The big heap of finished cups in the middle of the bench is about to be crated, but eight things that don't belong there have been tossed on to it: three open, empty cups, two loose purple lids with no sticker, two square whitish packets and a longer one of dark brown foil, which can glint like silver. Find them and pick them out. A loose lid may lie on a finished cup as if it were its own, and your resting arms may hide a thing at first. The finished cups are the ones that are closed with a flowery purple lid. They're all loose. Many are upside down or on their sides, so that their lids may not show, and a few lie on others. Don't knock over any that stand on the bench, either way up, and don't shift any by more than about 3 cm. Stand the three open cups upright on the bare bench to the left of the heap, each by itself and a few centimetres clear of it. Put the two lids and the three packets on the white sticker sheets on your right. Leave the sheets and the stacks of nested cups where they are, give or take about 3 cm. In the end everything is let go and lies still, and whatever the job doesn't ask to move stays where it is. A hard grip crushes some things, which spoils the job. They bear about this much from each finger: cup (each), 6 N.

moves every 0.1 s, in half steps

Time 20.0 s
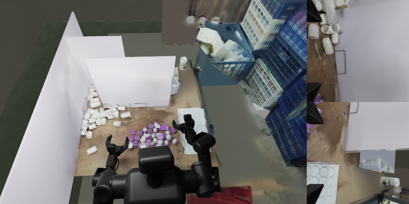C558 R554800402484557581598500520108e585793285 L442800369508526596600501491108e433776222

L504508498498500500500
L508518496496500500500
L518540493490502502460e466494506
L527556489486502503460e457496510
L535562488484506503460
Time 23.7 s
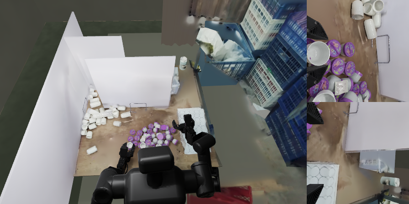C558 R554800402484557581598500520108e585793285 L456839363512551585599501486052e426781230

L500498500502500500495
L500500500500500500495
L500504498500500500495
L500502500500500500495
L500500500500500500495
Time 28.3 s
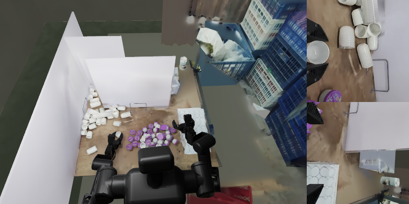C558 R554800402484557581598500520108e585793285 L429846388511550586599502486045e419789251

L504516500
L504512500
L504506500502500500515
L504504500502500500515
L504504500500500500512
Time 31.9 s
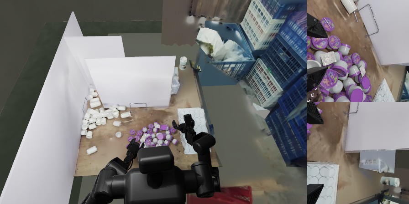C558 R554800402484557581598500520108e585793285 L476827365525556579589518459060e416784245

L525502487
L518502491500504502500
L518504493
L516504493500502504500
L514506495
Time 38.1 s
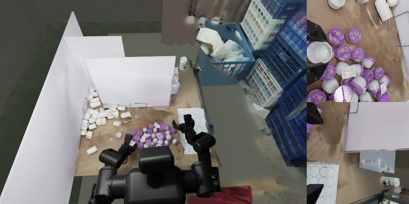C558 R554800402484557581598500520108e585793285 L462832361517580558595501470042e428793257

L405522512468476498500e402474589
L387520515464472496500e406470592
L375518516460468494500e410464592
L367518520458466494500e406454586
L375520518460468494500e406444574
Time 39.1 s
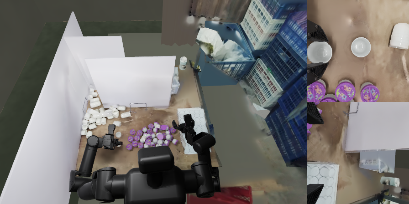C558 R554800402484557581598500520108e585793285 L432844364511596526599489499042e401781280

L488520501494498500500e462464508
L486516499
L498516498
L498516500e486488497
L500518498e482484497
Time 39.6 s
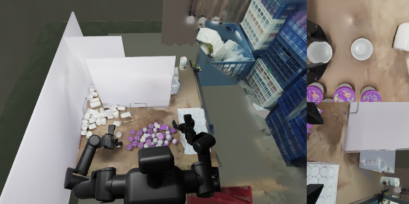C558 R554800402484557581598500520108e585793285 L430848364510597524599489500042e396776282

L494514498
L500508498
L500504500
L500504500500498500518
L498504500500498500518e492490500
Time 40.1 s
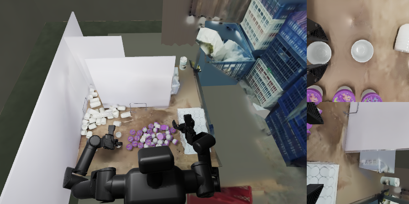C558 R554800402484557581598500520108e585793285 L430850364510597524599490500051e395775282

L498504498500500500513e490490500
L498500498500500500505
hold
hold
hold
hold
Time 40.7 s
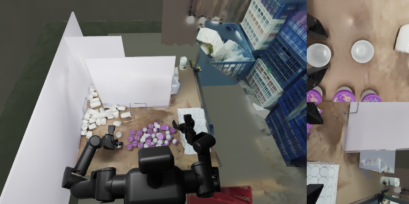C558 R554800402484557581598500520108e585793285 L430850364510596524599490501060e394774282

hold
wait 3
L500488500
L500478500
L498454504
L498434506
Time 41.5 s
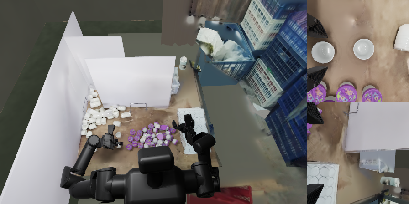C558 R554800402484557581598500520108e585793285 L431845363511597523599489501060e393773282

L514438507
L530454503500498502500e489484516
L552476498496496502500e499494520
L560488497496494504500
L574492496496494502500
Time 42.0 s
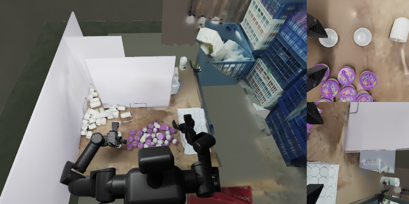C558 R554800402484557581598500520108e585793285 L441836363507598521599492506060e393771286

L576492496496496500500
L576492496498496500500e513504531
L574492496498494500500e510498535
L570492495496496502500
L574492496496494502500
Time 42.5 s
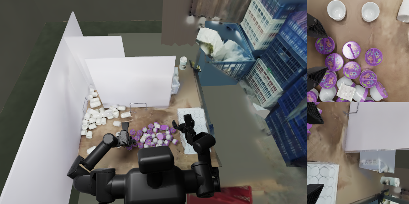C558 R554800402484557581598500520108e585793285 L459834361505598517599492512060e398775293

L578492496496494500500e505478560
L570492495496496504500e501466570
L568492497498496504500
L570490497498496504500
L572490493496496502500e526468577
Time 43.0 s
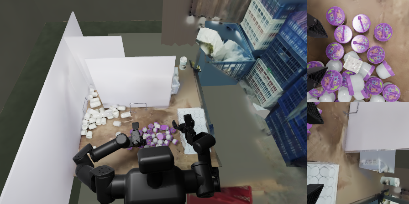C558 R554800402484557581598500520108e585793285 L478833359503599513598494520060e402769309

L570490497498496504500
L570490499498496504500
L572492495496496502500
L568492499498496502500
L566492499498496504500e557472561
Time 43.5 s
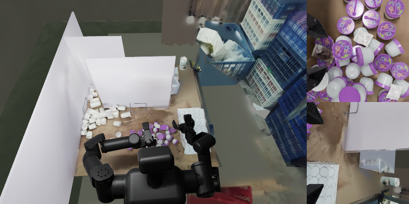C558 R554800402484557581598500520108e585793285 L496831357501600509597496525060e413764325

L538494502e536468546
L532494506500498502500
L534496504
L540496498498498502500
L526498499e529474529
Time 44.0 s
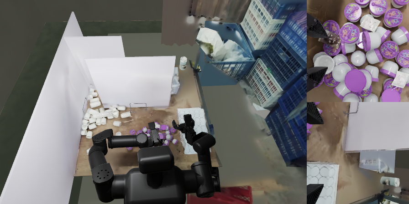C558 R554800402484557581598500520108e585793285 L506831356500600507596498527060e422761332

L522496503500498502500e523466531
L516496509
L516496505500498500500
L516498503e519474521
L516498503e521464525
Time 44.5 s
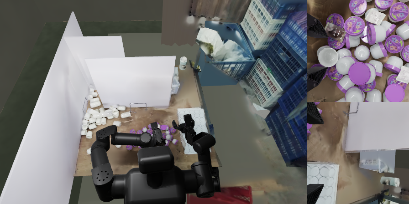C558 R554800402484557581598500520108e585793285 L510831355500600505596498529060e427756337

L512494509502500502500
L510496504
L508498504
L504498504e511472517
L502498504e509472514
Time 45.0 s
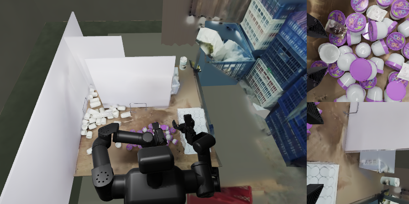C558 R554800402484557581598500520108e585793285 L512830355500600505595499530060e430752340

L500494508
hold
hold
hold
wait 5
L500512502
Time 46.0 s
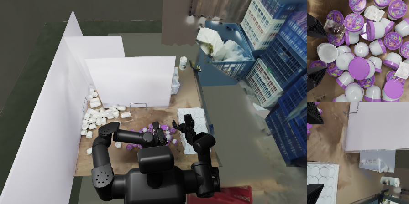C558 R554800402484557581598500520108e585793285 L513830356500600506596499529060e430750341

L500524502502500500500
L500536502e512494507
L500544498e516494507
L496536506
L494532504
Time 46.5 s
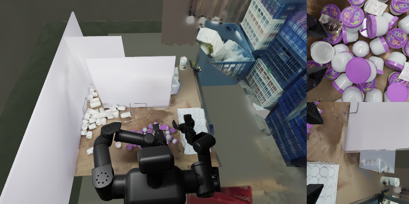C558 R554800402484557581598500520108e585793285 L513838356500600507596498529060e432750341

L498522500
L498514498
L500506500500500500495e506492504
L500504500500500500495e506492504
L498500504502500502495
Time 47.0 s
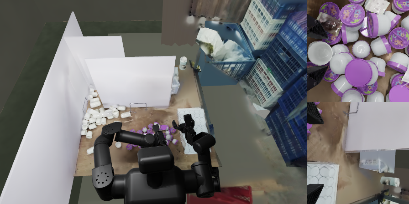C558 R554800402484557581598500520108e585793285 L513841356499600506596499529056e433750341

L500500502500498500495
L500500502500498500495
L500500502500500500495
L498502500500500500495
L498500500500500500495
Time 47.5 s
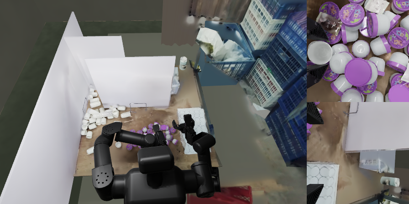C558 R554800402484557581598500520108e585793285 L513840356499600507596499529049e433750342

L498500500500500500495
L500500500500500500495
L500500500500500500495
L500500500500500500495
L500500500500500500495
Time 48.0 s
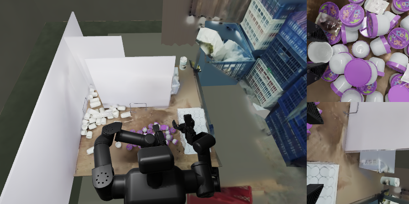C558 R554800402484557581598500520108e585793285 L513840356499600507596499529042e433750342

hold
hold
hold
L500494500500500500509
L500488500
L500462502
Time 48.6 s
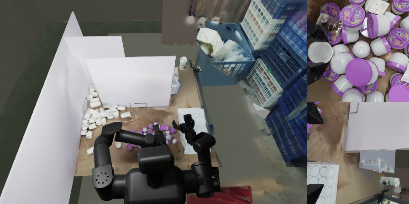C558 R554800402484557581598500520108e585793285 L513839355499600506596499529042e433749342

L500442502
L502440504
L502450504
L500470504
L500488504
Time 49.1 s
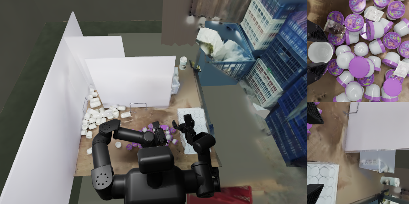C558 R554800402484557581598500520108e585793285 L513828356499600507596499529042e431745343

hold
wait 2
L490498500
L480496497
L458498494504502502500
L442498491506504502500e452472492
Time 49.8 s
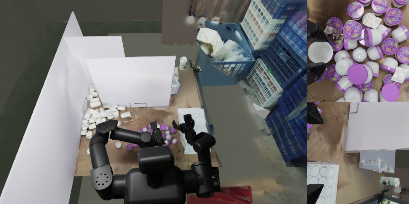C558 R554800402484557581598500520108e585793285 L508828356499600508596499529042e427744342

L432502489506504502500e444468489
L430500493506506502500
L428504489506506502500
L430504489506504500500
L431508485504504500500
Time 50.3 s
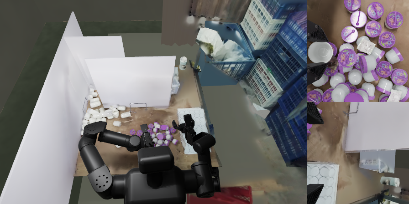C558 R554800402484557581598500520108e585793285 L489828353498599514597498525042e410737336

L431508487506504502500e445474469
L431508487506506502500e447474467
L430508489506506502500
L428512489504504502500
L431512485504504500500
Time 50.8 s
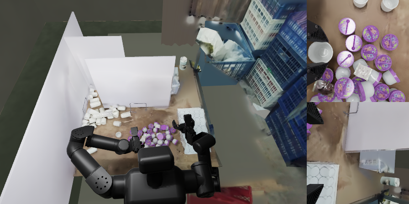C558 R554800402484557581598500520108e585793285 L471831350498598519598498520042e396733326

L431512487506504500500
L431514485504504502500
L431516487504504502500
L430516489506504502500e451502428
L429518485504504502500e456504424
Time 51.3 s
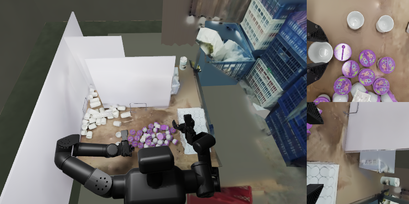C558 R554800402484557581598500520108e585793285 L454834348498597525599498516042e384731310

L433520483504502500500
L431522487504502500500
L430522489504502502500
L456514494
L464516494502502502500
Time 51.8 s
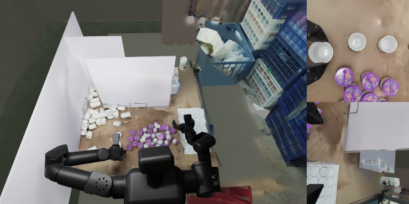C558 R554800402484557581598500520108e585793285 L440839345498596528599498514042e377731295

L462518496
L458520492502500502500
L474522497e495510478
L486526495
L490526494
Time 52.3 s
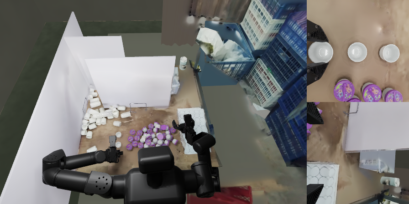C558 R554800402484557581598500520108e585793285 L433844344497595530599499513042e376732290

L492520498
L494518498
L498518498
L500518496
L500518496
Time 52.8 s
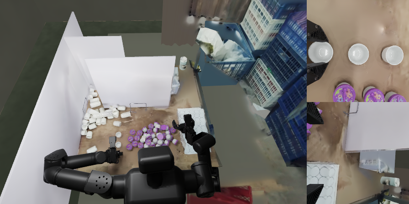C558 R554800402484557581598500520108e585793285 L432847344497595530599499513042e376733292

L498514498
L498508498500502500518
L500504498500502500518
L500502496500500500514
L500502496500500500505
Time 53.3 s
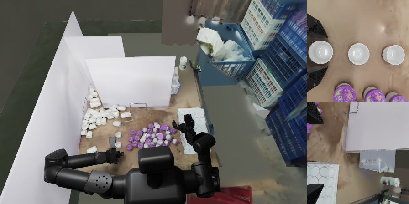C558 R554800402484557581598500520108e584793285 L432848345498595531599499512059e376733292

L500502496
hold
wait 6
R492504496498502500500 L500488500
R484510491 L500478500
R465516480496506500460e476508495 L500452504
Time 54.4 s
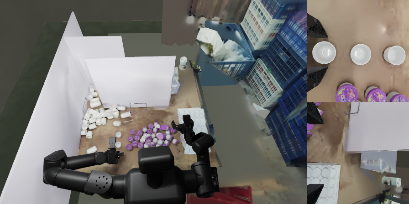C558 R552801401486558580598499517106e582794285 L432846343497595530599499512059e376732290

R457524472492510500460 L500432508
R461520478494504502460 L501448512
R467516482494504502469 L502448510
R467520478494508500485e476504495 L500436504
R459518478494506502493e486502495 L502434510
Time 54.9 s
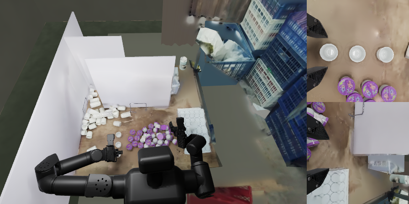C558 R544805396491562578599500511059e574796284 L432833343497596529599499513059e374729281

R463526474492506500500 L501432512
R459526474492506500500 L500426508
R459524476492504502500 L500432510
R457528472492508500500e482502491 L500448510
R451532468490512500500e482502489 L500460508
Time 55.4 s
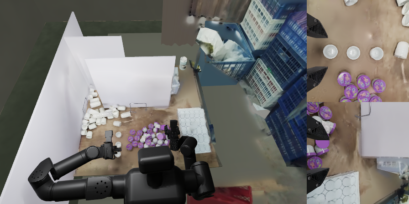C558 R535812389499567574600500502057e566797281 L432817343498595530599499513059e373728274

R440538461488508499500 L500476506
R440536463488508501500 L500490506
R444534465490508502500 L500498502
R453528470492508500500e494500498
R461524474492506500500e502500504
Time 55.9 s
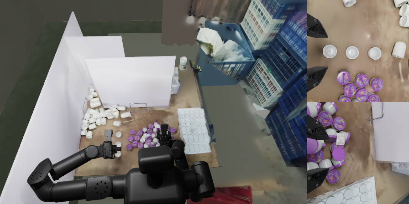C558 R524819382505573568600500493057e560797278 L432815344498595530599498513059e373728273

R477514487
R482510491496502500500
R484510491e510500508
R478510489498502500500e516500511
R486508491498502498500
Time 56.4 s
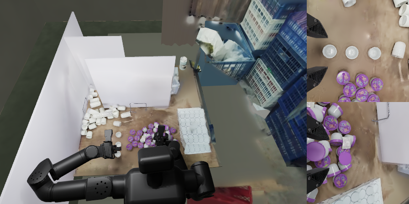C558 R519822378507575566600499490057e561797279 L432815344498595530599499512059e373728273

R484508491
R486508493498502502500
R490506496e515500515
R492506494498502500500e519500517
R492506496
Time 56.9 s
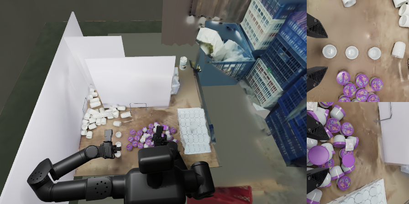C558 R516824377508576564599499488057e563797281 L432815344498595530599499512059e373728273

R490504496
hold
hold
hold
R500504500506506498500
R502506500514510497500
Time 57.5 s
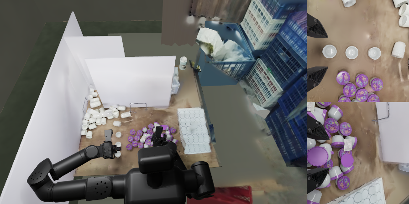C558 R516823377510574566599499486057e563797280 L432815344498595530599499512059e373728273

R498516494520510495500
R500522494526514491500
R496534490518510493500
R491542488508504496500
R498538494
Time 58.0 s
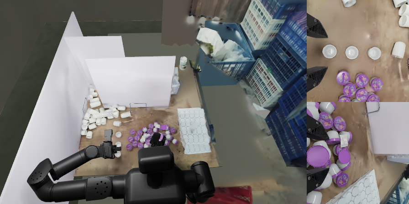C558 R516829377521560577597498475057e566797275 L432815344498595530599499512059e373728273

R498536494e516498505
R502526496e518500509
R500514500
R498506500500498500495
R498502500500498500495
